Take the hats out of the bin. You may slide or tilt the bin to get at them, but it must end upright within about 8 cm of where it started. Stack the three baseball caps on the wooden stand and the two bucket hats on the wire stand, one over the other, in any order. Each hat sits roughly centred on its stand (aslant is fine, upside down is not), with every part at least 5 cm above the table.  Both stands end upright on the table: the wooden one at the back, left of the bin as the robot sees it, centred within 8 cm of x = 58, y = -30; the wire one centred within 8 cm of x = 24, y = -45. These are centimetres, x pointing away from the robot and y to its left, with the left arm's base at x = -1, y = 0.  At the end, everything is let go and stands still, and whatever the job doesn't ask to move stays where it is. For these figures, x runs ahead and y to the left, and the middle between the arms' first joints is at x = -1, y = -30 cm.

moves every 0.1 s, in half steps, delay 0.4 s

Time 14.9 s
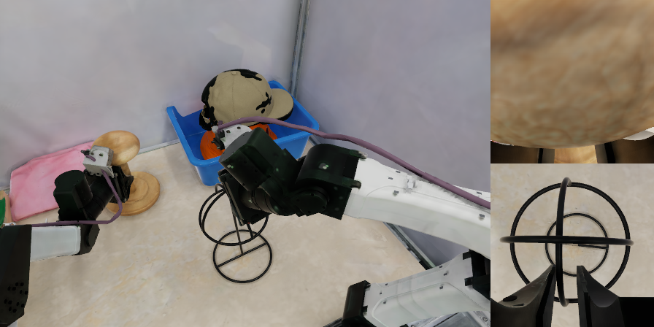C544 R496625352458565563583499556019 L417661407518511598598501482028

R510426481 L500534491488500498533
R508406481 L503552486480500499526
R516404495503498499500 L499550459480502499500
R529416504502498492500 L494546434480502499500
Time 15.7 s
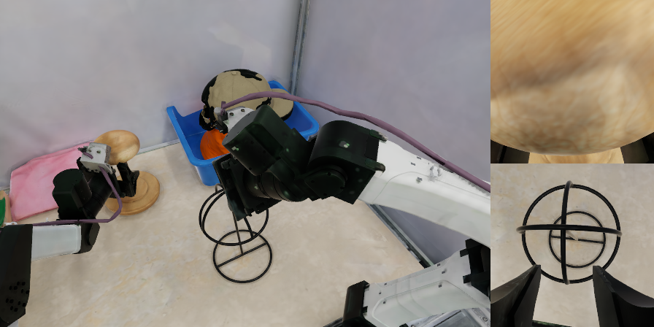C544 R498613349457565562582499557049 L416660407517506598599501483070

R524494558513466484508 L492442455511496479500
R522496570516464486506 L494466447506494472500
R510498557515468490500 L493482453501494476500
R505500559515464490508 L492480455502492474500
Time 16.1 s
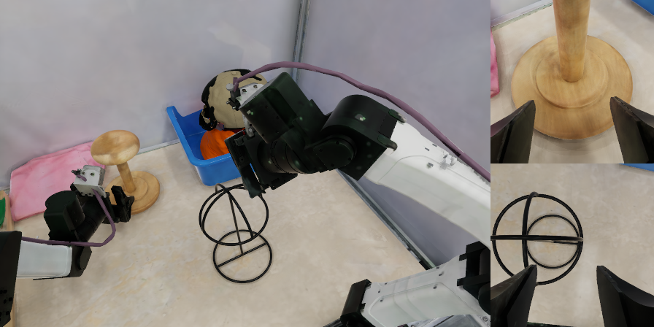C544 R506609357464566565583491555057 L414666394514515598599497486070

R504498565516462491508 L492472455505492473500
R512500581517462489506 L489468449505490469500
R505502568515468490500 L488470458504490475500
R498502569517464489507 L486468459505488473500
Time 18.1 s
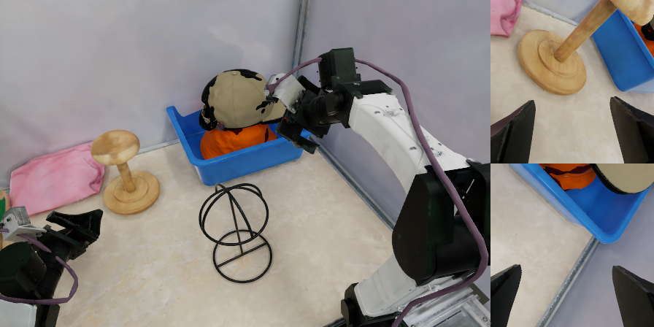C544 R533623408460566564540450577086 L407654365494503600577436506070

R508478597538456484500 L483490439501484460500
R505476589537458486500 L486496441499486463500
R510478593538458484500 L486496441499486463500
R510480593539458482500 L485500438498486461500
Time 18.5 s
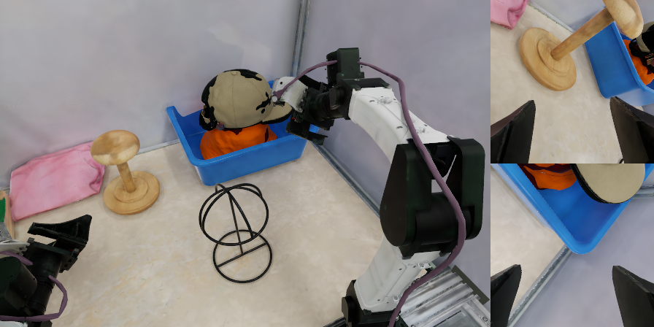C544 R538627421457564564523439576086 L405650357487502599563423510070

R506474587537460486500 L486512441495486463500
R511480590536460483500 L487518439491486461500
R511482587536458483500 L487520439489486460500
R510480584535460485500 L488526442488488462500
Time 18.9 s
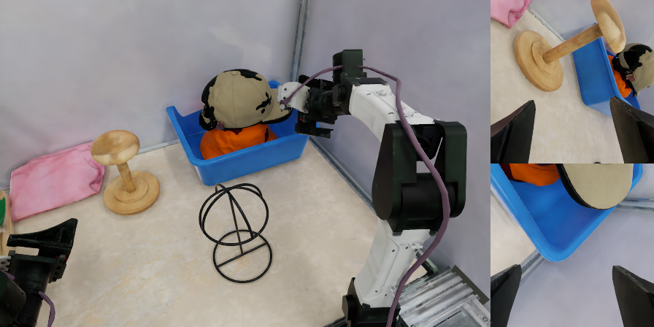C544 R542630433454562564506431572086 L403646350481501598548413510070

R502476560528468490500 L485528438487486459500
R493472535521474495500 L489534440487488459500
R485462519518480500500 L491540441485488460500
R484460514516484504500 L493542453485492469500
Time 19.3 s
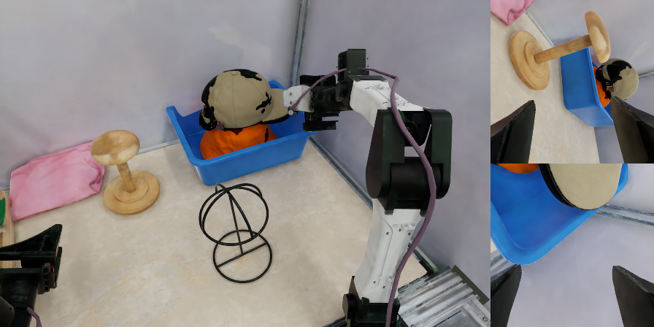C544 R546633445452560564490424564086 L401642343475501597532406509070

R485468510511486506500 L494548460483492473500
R485470510511486506500 L494554465481494476500
R488472510511488506500 L496556464480494478500
R493484505506492506500 L496548464483494480500
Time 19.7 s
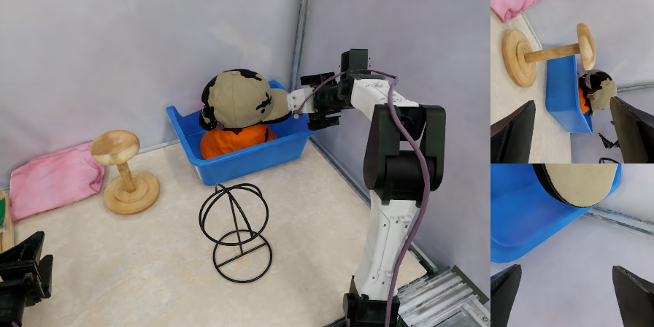C544 R547634449451559564482421559086 L399638336470502595516401507070

R496498503500496504500 L498546465483494480500
L498550465483494480500
L497552467483494482500
R501504498 L497556471481496485500
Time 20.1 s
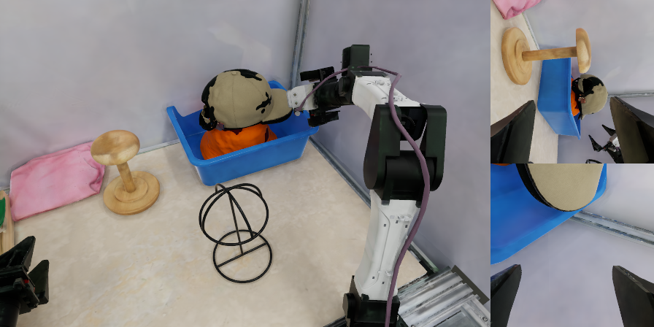C544 R546630450447555564480418554086 L398638333468505594506400508070

R502504496 L498558478481498488500
R502502496 L500556482481498492500
R502502496 L503554486481500492500
R502502496 L503554486482500495500
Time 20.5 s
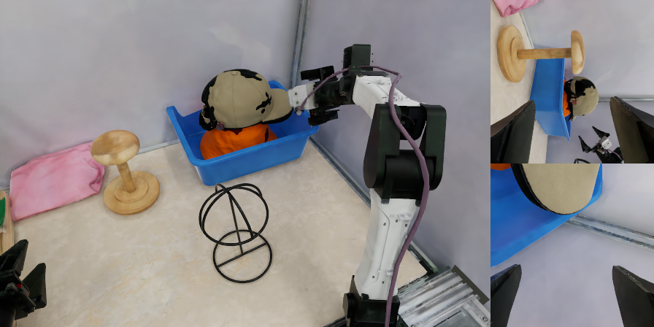C544 R545630451445554563480418553086 L398637330466506594499400506070

R501502498 L505550487482500495500
L503542486486500497500
L502528492492500498500
L500510496
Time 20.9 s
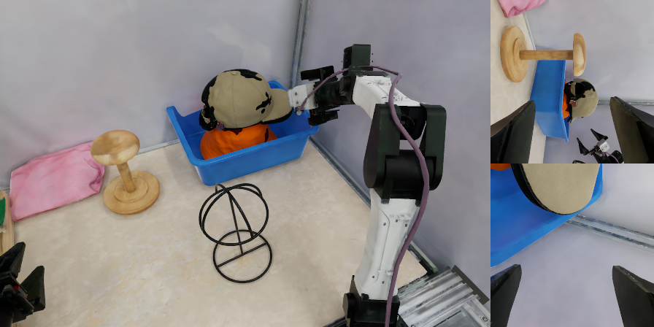C544 R545630451445554563480418553086 L397638329465509593496400508070

hold
hold
L501496503
L501496503
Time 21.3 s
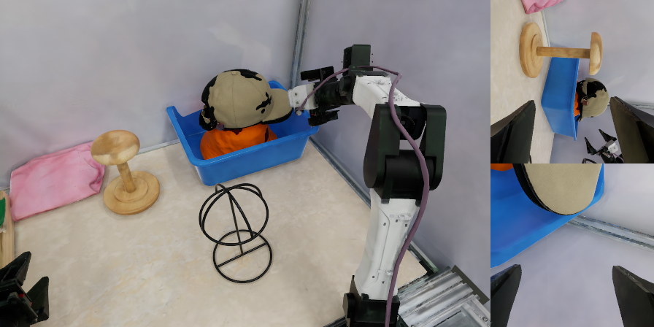C544 R545630451445555563480418554086 L398644327465516592494401515070

L501496503
L501496503
L502496501
L502494501
L502494501
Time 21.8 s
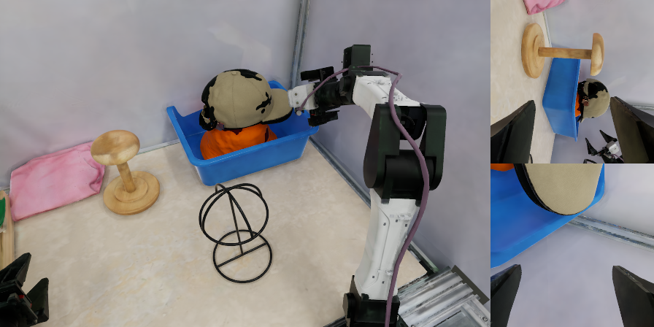C544 R545630450445555563480418554086 L397644327465516592494401515070

hold
hold
hold
R492510507
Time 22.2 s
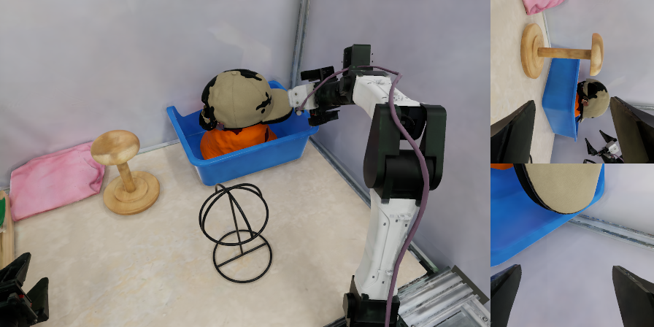C544 R545630451445555563480418554086 L397644327465516592494401515070

R484518517500498500500
R471536534501496498500
R461552552
R448564561503492499500
R444566563503492499500
R449554561505494498500
R452542561507494499500
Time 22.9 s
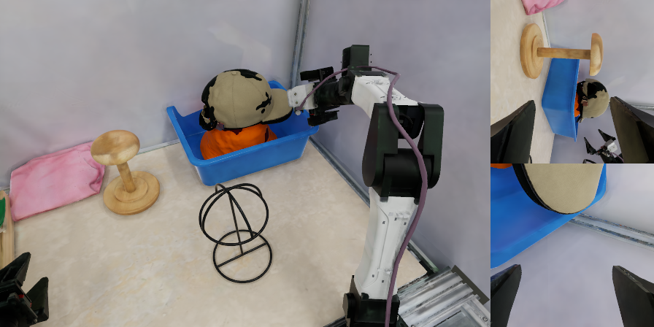C544 R545632453446555563480419555087 L397644327465516592494401514070

R457526552511494501500
R458518546512494502500
R462518539512494504500
R463520537510494503500
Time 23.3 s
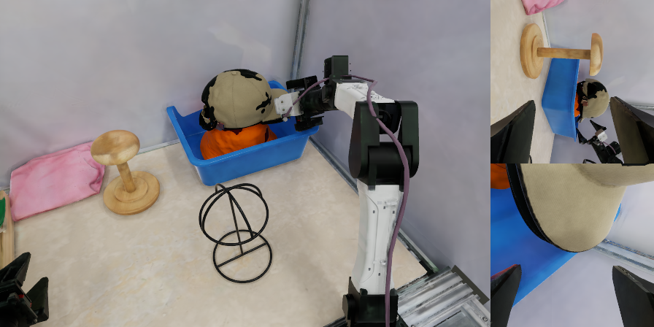C544 R537644461444557560478420556087 L397644327465516592494401514070

R464514531515492506500
R465506524519490508500
R467480512532486512495
R468466501540482514495
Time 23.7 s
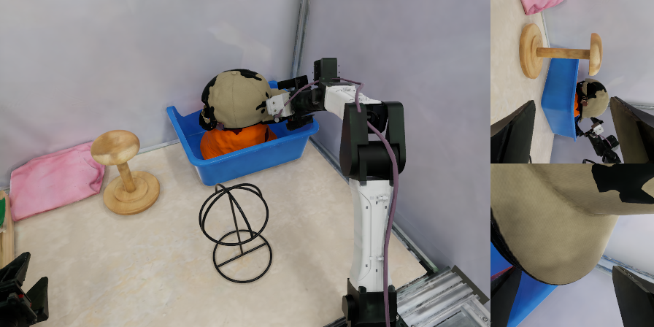C544 R532646468442554561477417551086 L397644327465515592494401514070

R469464490545480517489
R473438488551478518492
R474408489559480520485
R475392487564480520490
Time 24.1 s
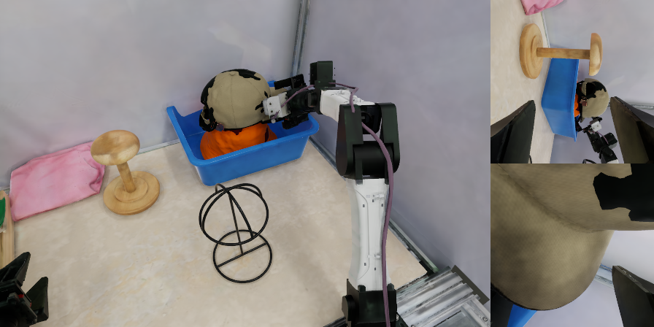C544 R529647472439547564478413544084 L397644327465515592494401514070

R481388485568482520481
R484392483568484520487
R488400480565486518476
R489416478560486518484
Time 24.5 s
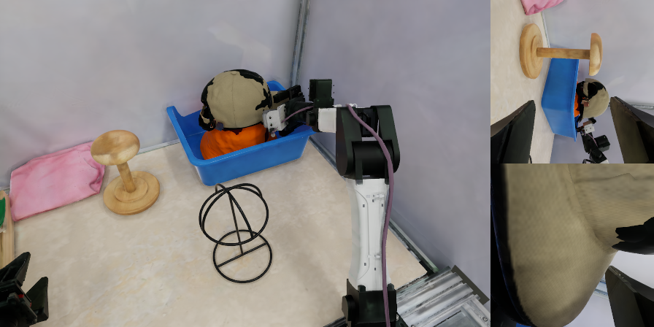C544 R525649471432533565482406528070 L397644327465515592494401514070

R491442479547488514466
R494472481536492510476
R500494482520496506466
R503504486510498503481
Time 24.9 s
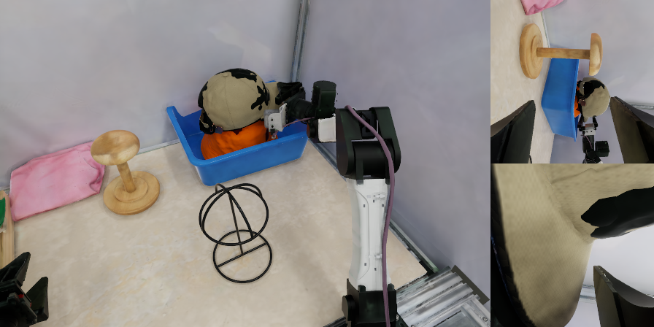C544 R523637470426508567490401500045 L397644327465515592494401514070

R505510487504498502487
R504516488499498502490
R503504486498500504491
R501490485497500505491
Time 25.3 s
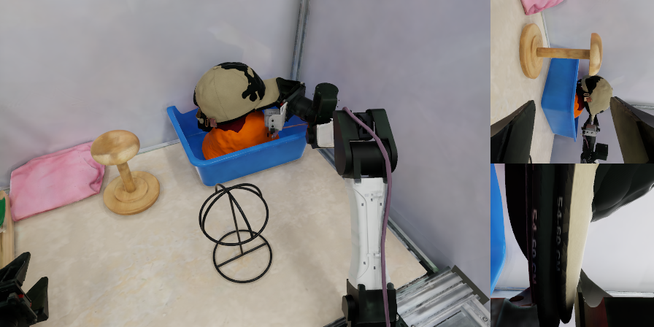C544 R522630470424492564495402482012 L397644327465515592494401514070

R499452477497502510491
R494414469498504512491
R489376460498506517491
R489338456501508519491
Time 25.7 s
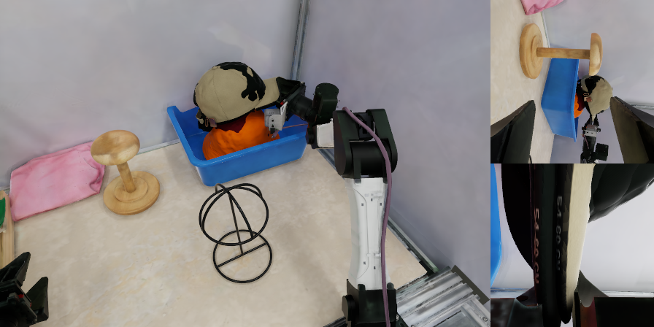C544 R522629469424491564495402481009 L397644327465515592494401514070

R489356460505506516491
R491352461507508517491
R494356465504510518491
R495352466501512519492
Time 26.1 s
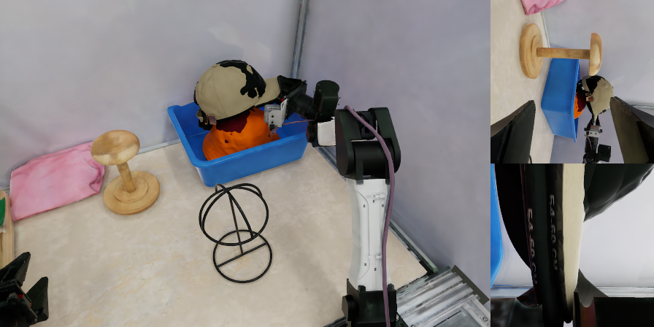C544 R522627468425492566498401486009 L397644327465515592494401514070

R495328461505512521492
R498342465511510517492
R503362472515510515492
R508394477517508511492
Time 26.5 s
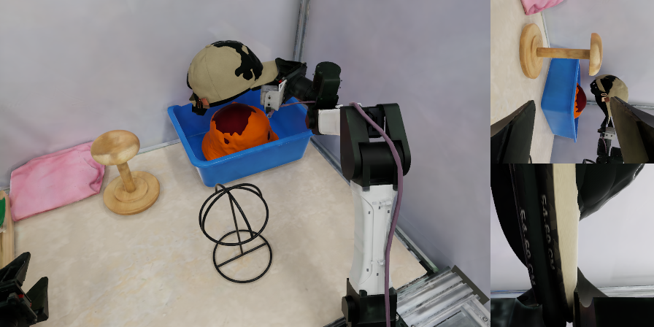C544 R520611464427490567503401488009 L397644327465515592494401514070

R509422482513508509492
R508428484514506507492
R508424481516506508492
R504422480519504508492
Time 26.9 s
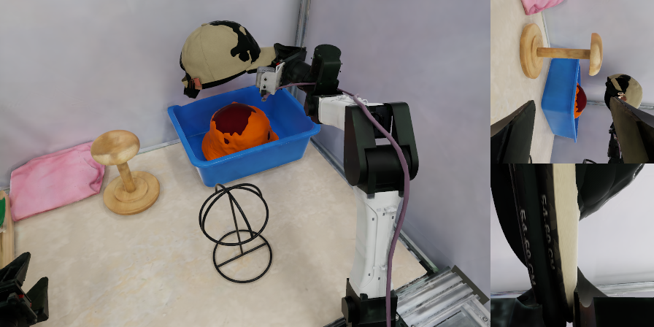C544 R518599462429488569507401491009 L397644327465515592494401514070

R501426480518502505492
R499442484516500504492
R499466493511500501492
R500494500
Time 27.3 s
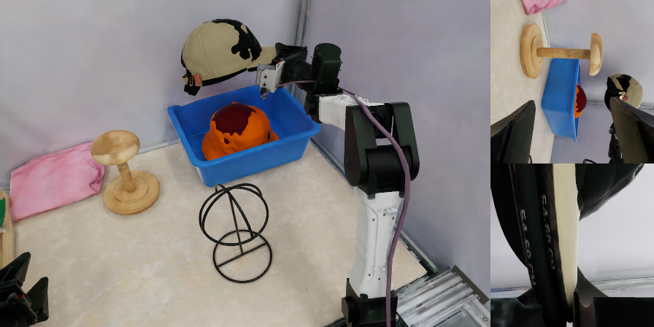C544 R519598462431488571509401492009 L397644327465515592494401514070

R501516507
R501522507
R501522507
R501520507
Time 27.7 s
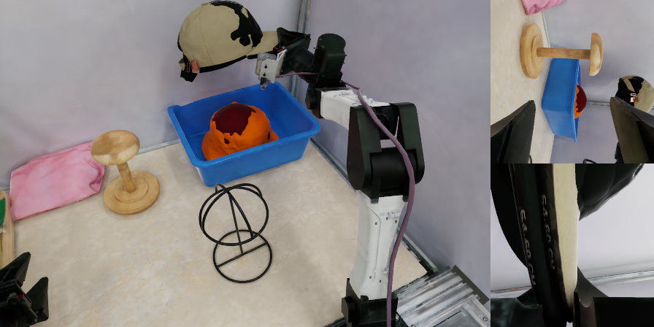C544 R519587459432480570511402483009 L397644327465515592494401514070

R501520507
R501520507
R501520507
R499520506
R499520506
R486518493496504500492
R470518480495510502492
R449518460495516502492
R434508440495520502492
R438478429501522503492
R448450423507526504492
R459442424509530505492
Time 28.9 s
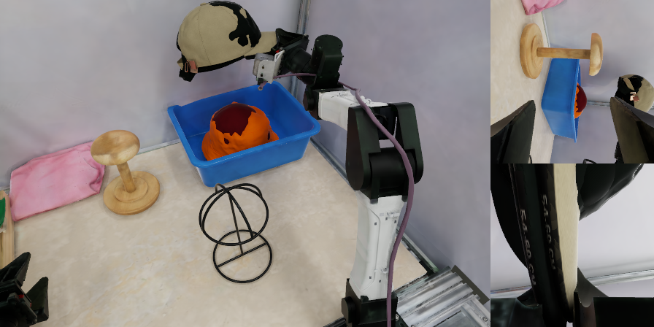C544 R518588460433481571511402484009 L397644327465515592494401514070

R468454431506532506492
R465468434504532505492
R462478435503532504492
R466480437503530504492
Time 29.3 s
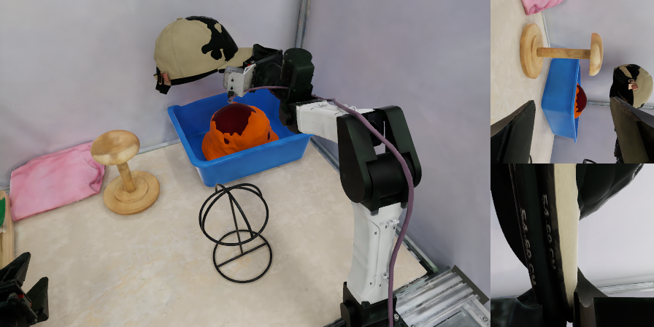C544 R503594451438486578509401490009 L397644327465515592494401514070

R465476434502530505492
R467466430505530507492
R471460430507530508492
R469456430507530508492
